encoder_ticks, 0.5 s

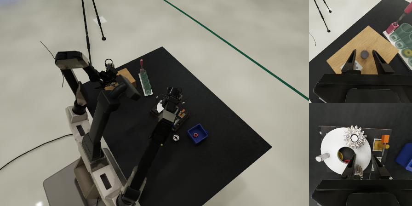R joints 38 123 -132 50 -27 10, 463 -66 73, 39 10 -92, 28 -96 1, 45. L joints -17 65 -19 -26 48 -36, 282 389 119, 61 55 -57, 67 -74 0, 51. Camera 47 -473 1038, 30 46 -84, 83 -56 -1
2484,3447,549,2621,1736,2162,45,1850,2782,1835,1752,2594,1643,51

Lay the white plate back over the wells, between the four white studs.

2477,3459,560,2607,1744,2161,0,1850,2782,1835,1752,2594,1643,52
